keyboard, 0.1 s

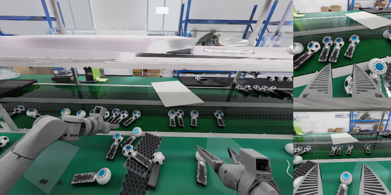R 289 427 326, 2 37 93, 100 2 -3, 119. L -206 525 571, 19 65 74, 97 0 -24, 64. Base. Camera 632, 1 49 87, 100 -2 0

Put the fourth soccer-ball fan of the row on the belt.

L> d2 f3 s15
